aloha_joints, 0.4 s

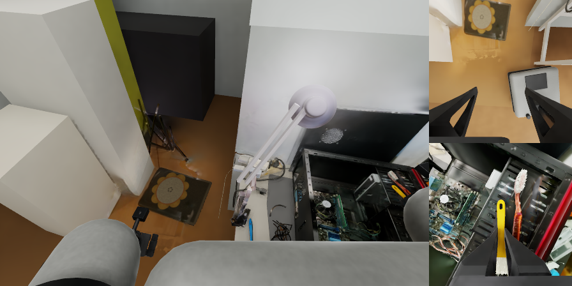R joints 16 66 21 -77 22 26 -52, 390 -610 187, 45 11 -89, 25 -97 1, 12. L joints 40 42 11 -120 18 50 -12, 297 317 37, 33 -6 -94, -17 -99 1, 89. Torso joints 682. Base. Camera 65 62 790, 70 0 -72, 0 -100 1
[0.706, 0.728, 0.194, -2.089, 0.317, 0.877, -0.206, 0.99, 0.278, 1.145, 0.374, -1.345, 0.388, 0.448, -0.908, 0.13, 0.682, 0.000, 0.000, 0.000]

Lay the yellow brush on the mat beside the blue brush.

[0.706, 0.728, 0.194, -2.089, 0.317, 0.877, -0.206, 0.99, 0.368, 1.205, 0.494, -1.458, 0.449, 0.531, -0.917, 0.00, 0.682, 0.000, 0.000, 0.000]
